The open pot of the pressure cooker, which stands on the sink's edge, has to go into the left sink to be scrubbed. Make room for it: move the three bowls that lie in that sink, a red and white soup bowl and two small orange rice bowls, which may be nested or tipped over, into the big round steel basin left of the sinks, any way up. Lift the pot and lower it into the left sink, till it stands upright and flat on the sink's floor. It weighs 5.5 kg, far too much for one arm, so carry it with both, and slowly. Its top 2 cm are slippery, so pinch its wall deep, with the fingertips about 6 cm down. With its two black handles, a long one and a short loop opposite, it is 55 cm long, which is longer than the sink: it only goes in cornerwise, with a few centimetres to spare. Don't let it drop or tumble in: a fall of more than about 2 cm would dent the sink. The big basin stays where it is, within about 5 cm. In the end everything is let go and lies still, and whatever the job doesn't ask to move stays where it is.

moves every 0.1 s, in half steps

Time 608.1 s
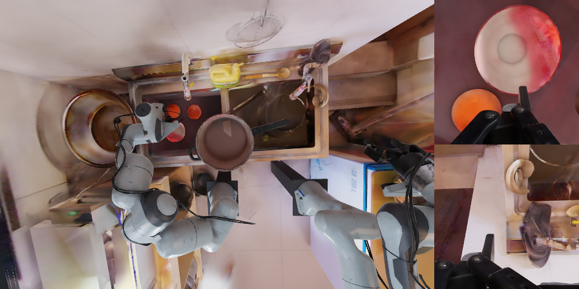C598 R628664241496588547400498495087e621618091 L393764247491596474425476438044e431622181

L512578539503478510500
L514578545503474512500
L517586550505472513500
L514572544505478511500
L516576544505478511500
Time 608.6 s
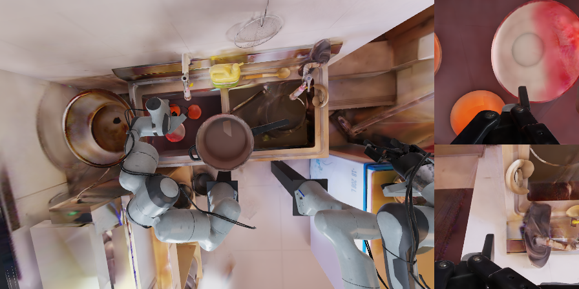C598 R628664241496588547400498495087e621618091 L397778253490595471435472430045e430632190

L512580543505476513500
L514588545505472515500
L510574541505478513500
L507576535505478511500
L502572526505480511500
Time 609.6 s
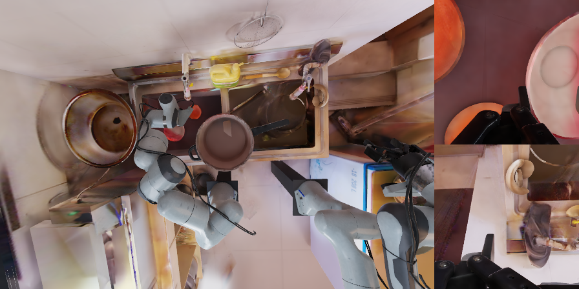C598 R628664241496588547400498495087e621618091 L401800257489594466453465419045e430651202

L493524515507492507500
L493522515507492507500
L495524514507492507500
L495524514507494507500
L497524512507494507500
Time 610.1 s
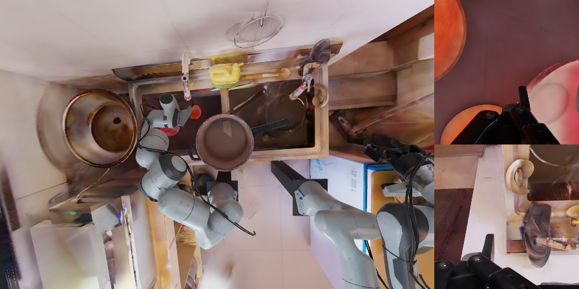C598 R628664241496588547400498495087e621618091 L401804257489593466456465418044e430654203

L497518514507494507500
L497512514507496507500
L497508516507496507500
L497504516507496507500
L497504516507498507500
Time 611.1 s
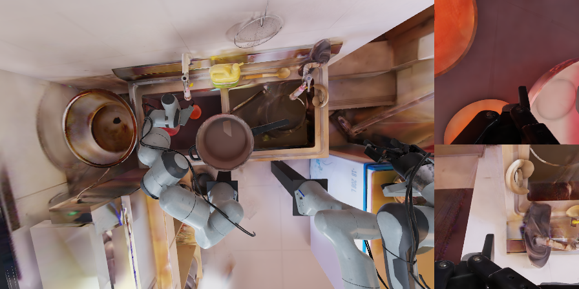C598 R628664241496588547400498495087e621618091 L400806259486594469459466416044e431656204

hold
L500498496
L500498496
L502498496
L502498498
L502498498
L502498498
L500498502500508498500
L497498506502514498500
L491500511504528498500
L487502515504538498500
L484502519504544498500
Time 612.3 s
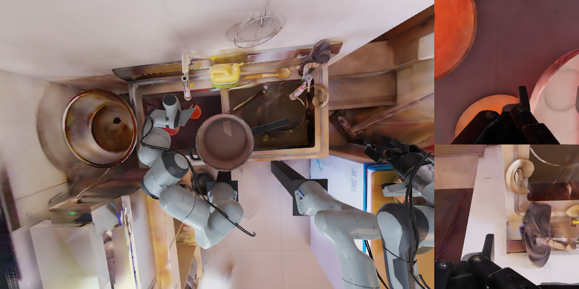C598 R628664241496588547400498495087e621618091 L399807261482595473449468420044e431656204

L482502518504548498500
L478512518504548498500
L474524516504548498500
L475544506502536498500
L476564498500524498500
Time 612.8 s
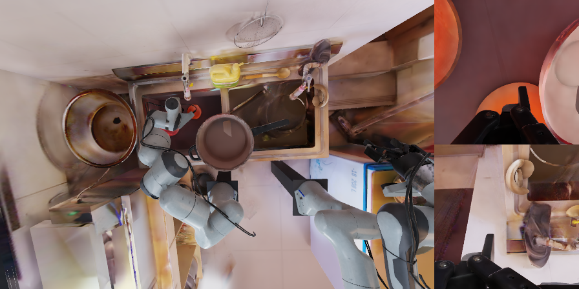C598 R628664241496588547400498495087e621618091 L396809263476595481431470434044e430657204

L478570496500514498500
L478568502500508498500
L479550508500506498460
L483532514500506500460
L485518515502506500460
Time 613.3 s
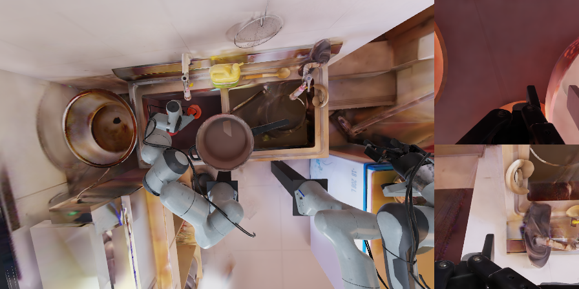C598 R628664241496588547400498495087e621618091 L394817261477595481429470437025e429663205

L485512515502506500470
L487510513500504500480
L489510511500504500488
L489512507500502500488
L492512501500500500488
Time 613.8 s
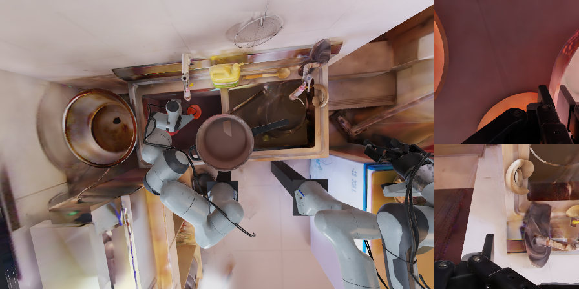C598 R628664241496588547400498495087e621618091 L393817263476595483427470438011e429664205

L494512499
L494510497
L494510497
L494510497
L496494500
L500478500
L504438504
L507400507
L511364507
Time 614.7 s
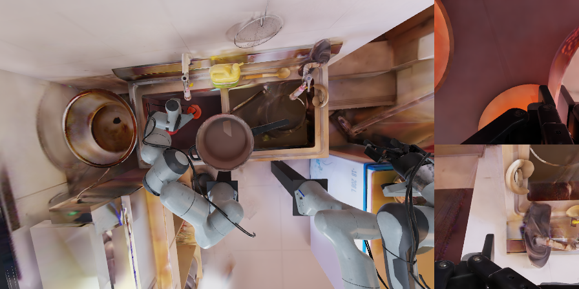C598 R628664241496588547400498495087e621618091 L393814266475596484427471438009e430662204

L514340501496498500490
L517352490494498497493
L522372476492498497493
L523410466492498497493
L523442464492498495493
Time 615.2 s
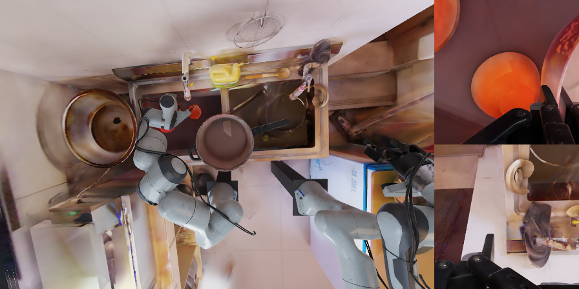C598 R628664241496588547400498495087e621618091 L392796270474596486428471437007e431648202

L523462464490498495493
L523470468492498495493
L521470472492498497493
L520468476492498497493
L516468479494498497493
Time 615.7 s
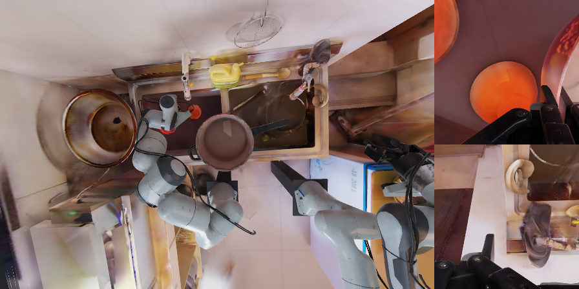C598 R628664241496588547400498495087e621618091 L394794267476596483427471438007e431646201

L511474485
L505482490
L501494494
hold
L500508502
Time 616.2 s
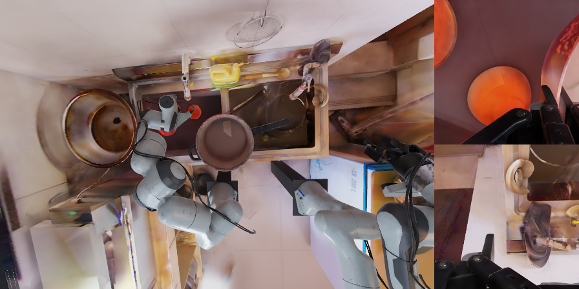C598 R628664241496588547400498495087e621618091 L395790265476595482428470438007e432642199

L500508504
L499508506
L497506506
L497506506
L497506506
L497506506
L497506506
L499488508
L499470510
L499428510500504502493
L497388508500508502493
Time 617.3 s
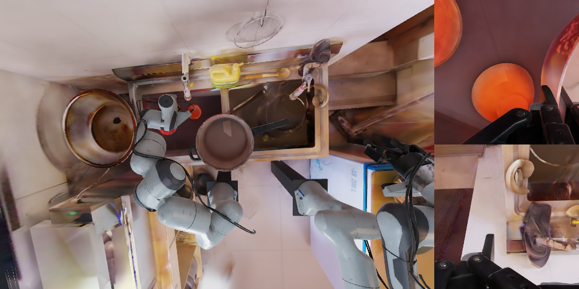C598 R628664241496588547400498495087e621618091 L396788267477596483427471438007e432640198

L494350501497518506493
L493328493495526508493
L490320483495532512493
L488320475493534511493
L477328470493534511493
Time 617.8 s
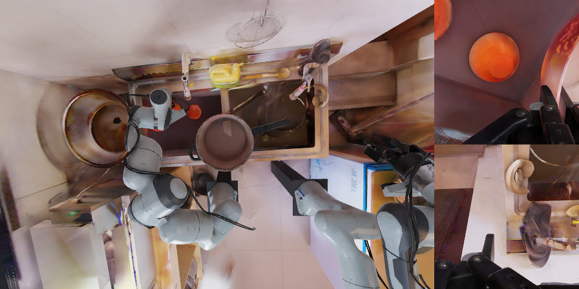C598 R628664241496588547400498495087e621618091 L393763272471595488420469449007e436626192

L463332466493536511493
L433344466493536511493
L419358464495536512493
L413394466495530510493
L415426468495528508493
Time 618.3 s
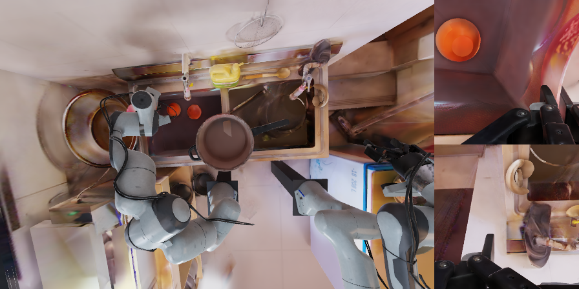C598 R628664241496588547400498495087e621618091 L380736270463593493413463469007e442613181

L418450476495526508493
L445470489498518504493
L438480498502518504493
L428488501501520506493
L409492501503524506493
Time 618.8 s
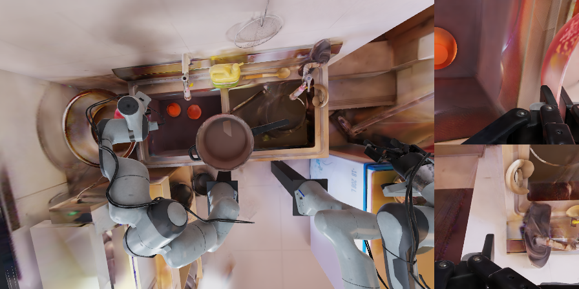C598 R628664241496588547400498495087e621618091 L366730266460592495410460482007e440613177

L423498505503520506493
L415506504503520508493
L411514506501522510493
L399516507501526510493
L417514508501520508493
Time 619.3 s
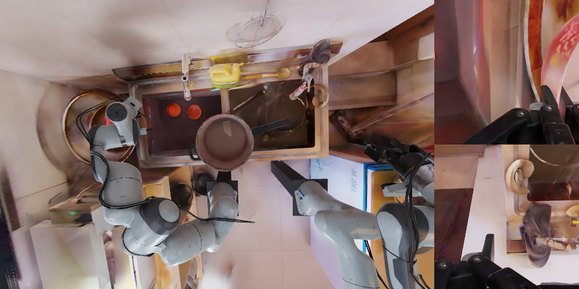C598 R628664241496588547400498495087e621618091 L352731264458591500409458492007e434616176

L413518506503522508493
L409522505503524510493
L401524505501526512493
L419520506501520510493
L417526506501520510493
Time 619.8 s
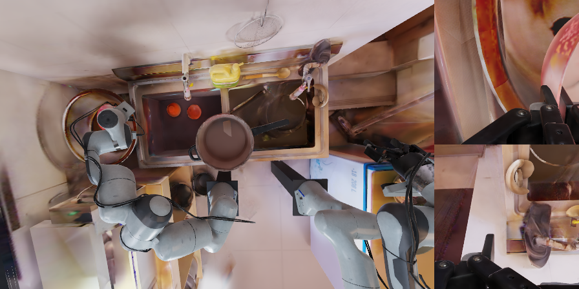C598 R628664241496588547400498495087e621618091 L338735262457590504410456503007e427623175

L415532508503522510493
L405538507503526512493
L421530509503522510493
L421540509503522510493
L421546511501522510493
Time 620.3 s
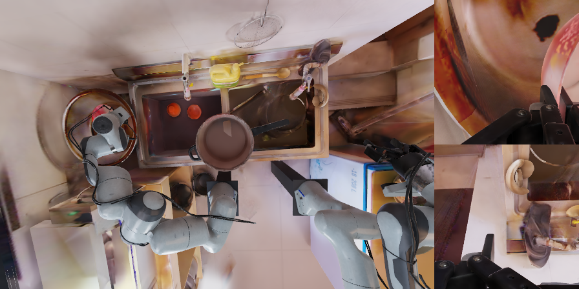C598 R628664241496588547400498495087e621618091 L326742260455589509412454513007e420631174

L414554512501526512493
L430544514503520510493
L432552516503516510493
L432558518503512508493
L428566519503510508493
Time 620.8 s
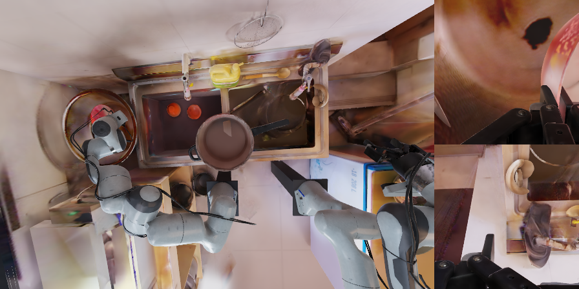C598 R628664241496588547400498495087e621618091 L316752259455588512414453521007e414643174

L440552520503508508493
L442558521503506508493
L446558521503504508493
L448556523503504508493
L460540524503504508493
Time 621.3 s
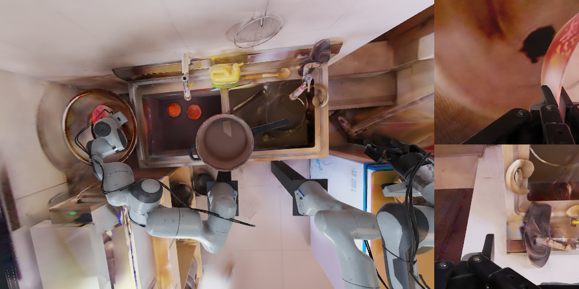C598 R628664241496588547400498495087e621618091 L309762259455588513414453521007e411655175

L464534525503504508493
L468528525501504508493
L469522525501504508493
L474522524501504508493
L478520520501502506493
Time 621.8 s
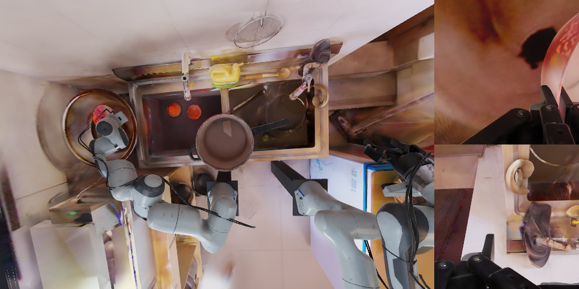C598 R628664241496588547400498495087e621618091 L305768260454588514415452522007e410664177

L480518518501502506493
L482510516501502506493
L484510517
L484510517
L484512517
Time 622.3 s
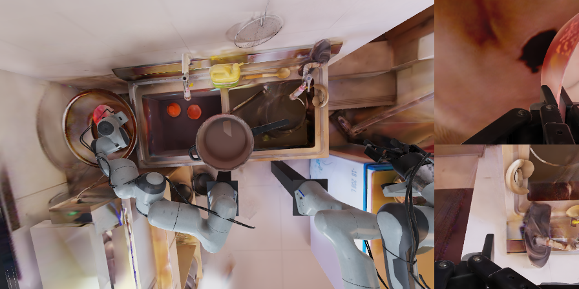C598 R628664241496588547400498495087e621618091 L303772261454587514415451522007e410669178

L488508517500502504526
L490504517500502504526
L493500515500502504525
L495500514500502504515
L497502512500502502505
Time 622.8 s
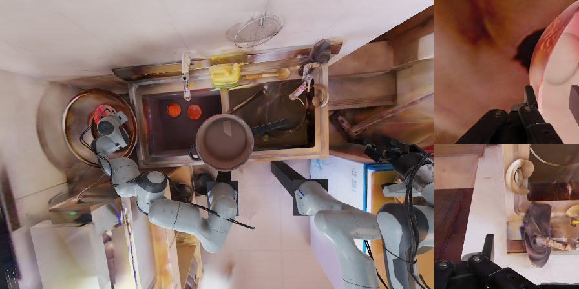C598 R628664241496588547400498495087e621618091 L302772262453587515416451522034e410671179

L499506510
L499508508
L499506506
L498504502
hold
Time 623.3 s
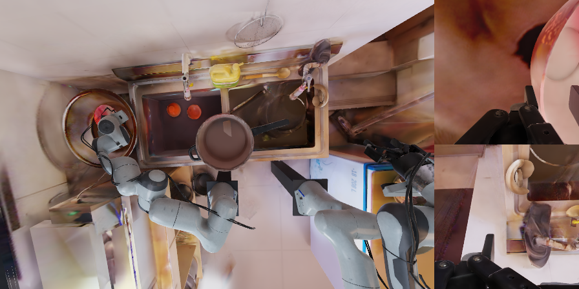C598 R628664241496588547400498495087e621618091 L302773263452587515416450523034e410672180

hold
hold
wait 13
L508484497
L515468495
L533432491498502498500
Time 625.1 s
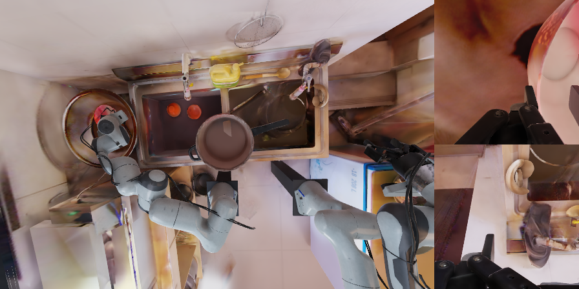C598 R628664241496588547400498495087e621618091 L302772264452587515417450523034e410670180

L548398484497502494500
L569372476493504489500
L587360470491504487500
L616370467488508483500
L638388467486510483500
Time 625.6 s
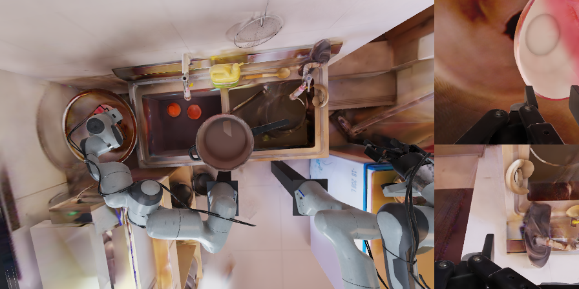C598 R628664241496588547400498495087e621618091 L311751264457589514415454527034e412650176

L646426470486510483514
L643458471487510485514
L637480473489510487511
L599490475493506491500
L593496477495504491514
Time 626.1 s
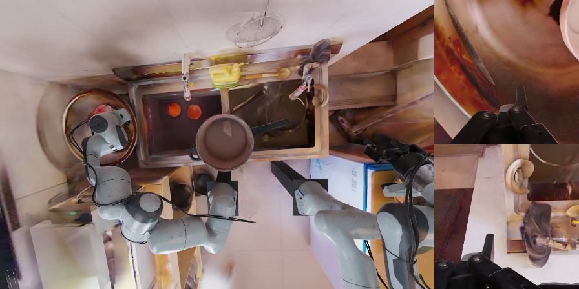C598 R628664241496588547400498495087e621618091 L331744263465593510414463536049e418633172

L592500481495502491514
L604502486495502491511
L581498490497500494500
L583502492497500494512
L585506494497502494512
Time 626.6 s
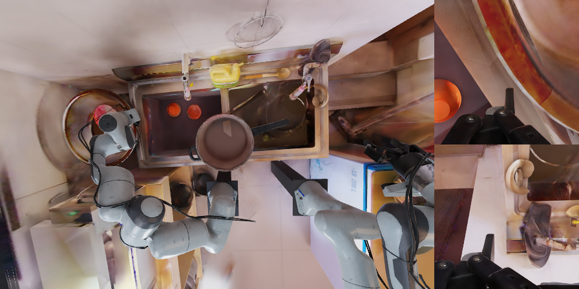C598 R628664241496588547400498495087e621618091 L344747262469595509414468539065e421628171

L597514497495502491509
L577508497497500494500
L576514503496500496512
L576520507494502495512
L583528514494502495509
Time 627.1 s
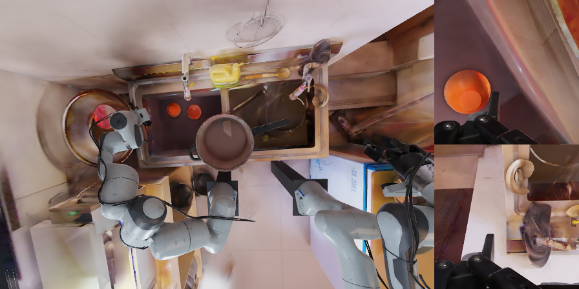C598 R628664241496588547400498495087e621618091 L359753263475597506413475543086e423627172

L565518512
L561526518496502496500
L556538523494502495500
L559552530494502495500
L546544528
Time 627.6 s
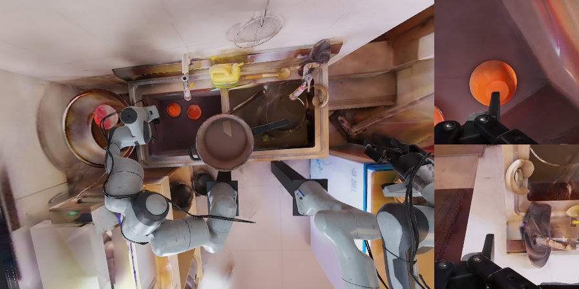C598 R628664241496588547400498495087e621618091 L371760266480598503414481547086e423628176

L541552536496502496500
L532560539496502496500
L532570547496502496500
L520556542
L518564546498502496500
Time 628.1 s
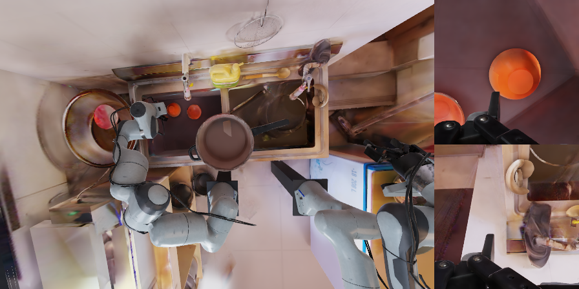C598 R628664241496588547400498495087e621618091 L380770270485599500414487550086e422635182

L514570547498502496500
L515580550496504496500
L508564543
L506572543496506498500
L502576540496506496500
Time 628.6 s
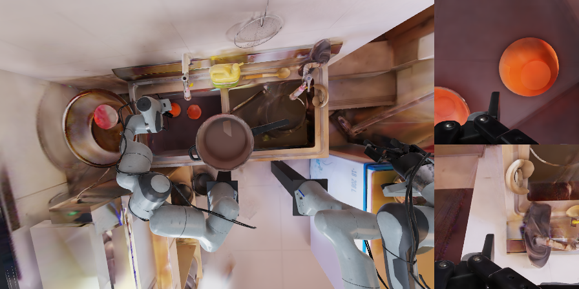C598 R628664241496588547400498495087e621618091 L384782275489599497414492551086e421645188

L500586542496508496500
L499570536498506496500
L497570534498506496500
L493566528498504496500
L492560525498504496500
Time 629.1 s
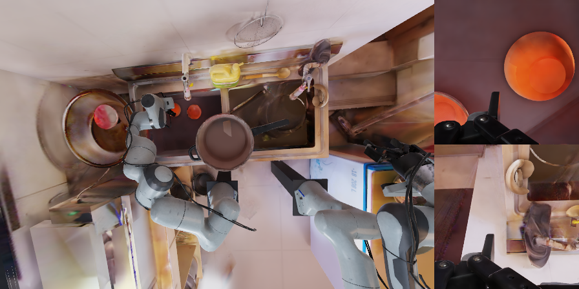C598 R628664241496588547400498495087e621618091 L386795277492600494416496554086e420657192

L492554525
L494548524500504498500
L494536522
L492528519500502498500
L492524517
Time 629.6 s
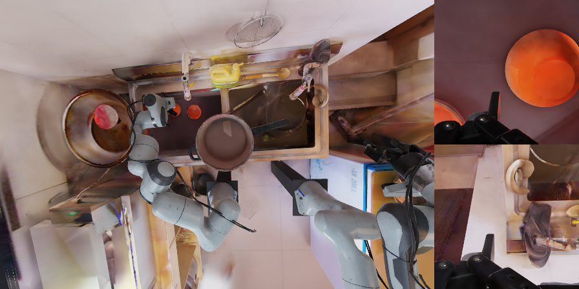C598 R628664241496588547400498495087e621618091 L386802278494600493417499555086e420664194

L490522517500502498500
L493522515
L495524516
L495522516500502500500
L495516514
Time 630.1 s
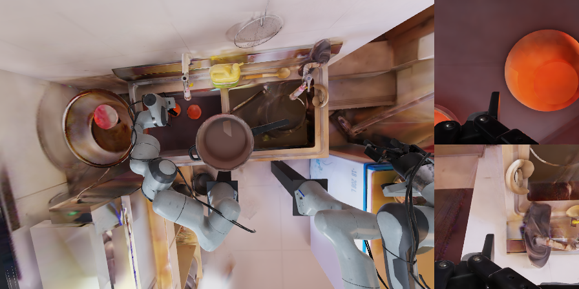C598 R628664241496588547400498495087e621618091 L386805279495600493417500556086e420667195

L495510516
L493506513
L493502513
L493502511
L495502512
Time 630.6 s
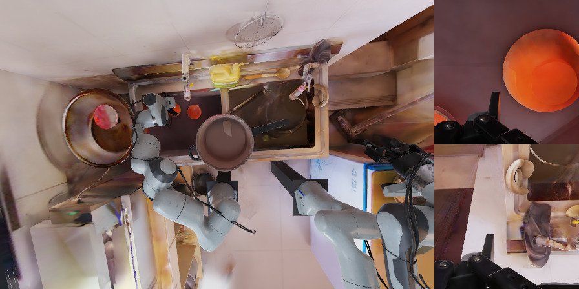C598 R628664241496588547400498495087e621618091 L385806279495600492417500556086e420668195

L497504510
L499504508
L500502504
hold
hold
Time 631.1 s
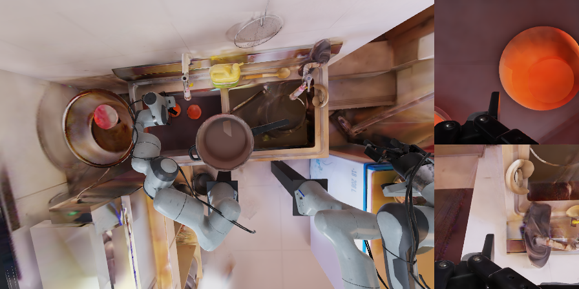C598 R628664241496588547400498495087e621618091 L385807280494600493417499556086e421670196

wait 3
L500514500
L498530502
L496554502
L493572505
L493576507
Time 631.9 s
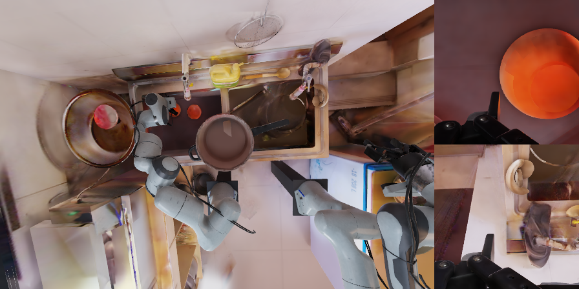C598 R628664241496588547400498495087e621618091 L385813280495600492417501556086e421675197

L491572509
L491552511
L489532511
L489518511
L489508511
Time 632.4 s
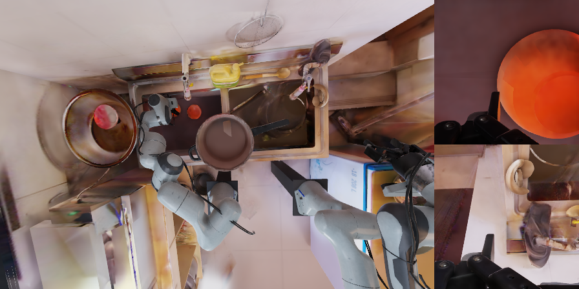C598 R628664241496588547400498495087e621618091 L385821280496600492417501556086e423683198

L491504509502500502460
L493504505502500502460
L496502504502500502460
L498504502500500502460
L500504502500500500460
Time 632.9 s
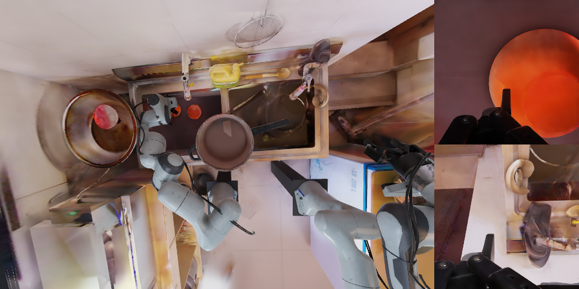C598 R628664241496588547400498495087e621618091 L384821281495600493417500556070e423684198

L500506500500500500460
L502506498500500500460
L502506498
L502506498
L502506498
L502506498
L502490498
L502474498
L502436498e492430499
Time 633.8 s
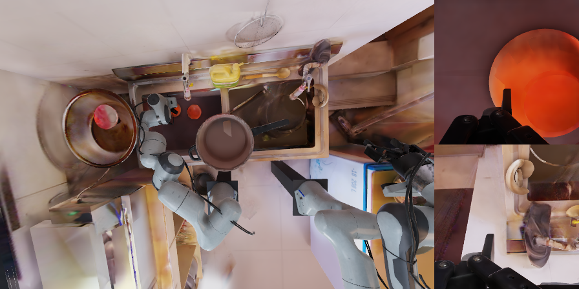C598 R628664241496588547400498495087e621618091 L384820281495600493417500556068e423683198

L502400496e487396493
L501368490500502502460
L500348482498502502460
L503362470498502502460
L500500500500500500460
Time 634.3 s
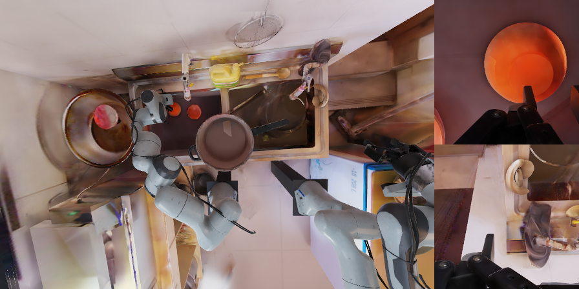C598 R628664241496588547400498495087e621618091 L382804285494600495418498557036e422670198

L500500500500500500464
L506522503500500498475
L504512504502500500485
L495498508502500500495
L493490507
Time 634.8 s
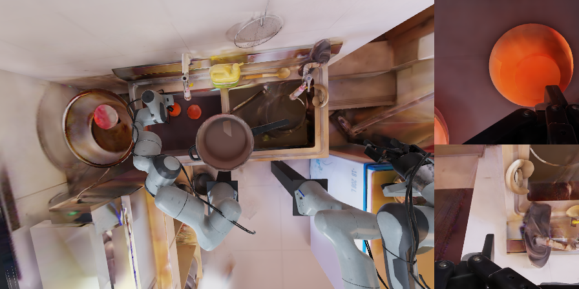C598 R628664241496588547400498495087e621618091 L383806284495600494418499557000e422671198

L491488507
L493490507
L497492506
L500494504
L502496502
